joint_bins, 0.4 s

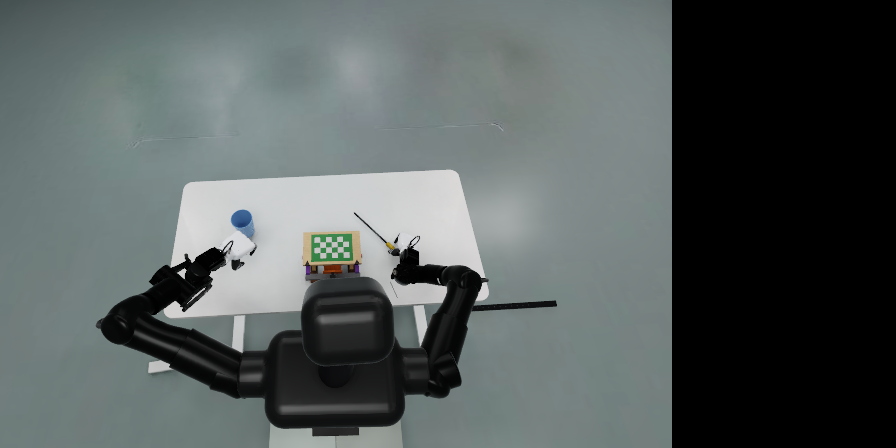R joints 76 -25 -34 76 -35 -38 -32, 493 -226 14, 38 57 -73, 83 -56 0, 37, tips -45 118 186, -46 175 203, -49 123 148, -68 130 138, -88 137 128. L joints -110 66 51 -104 93 6 -3, 382 292 169, -10 -14 -99, 83 -56 0, 31, tips 36 110 189, 39 177 200, 43 125 148, 65 130 140, 85 134 133. Camera -90 -7 1309, 47 0 -88, -1 -100 0

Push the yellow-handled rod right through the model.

125 132 129 121 129 130 132 82 128 128 128 128 127 128 128 128 128 128 128 128 128 128 128 128 128 128 128 128 128 128 79 128 128 128 128 128 128 128 128 128 128 128 128 128 128 128
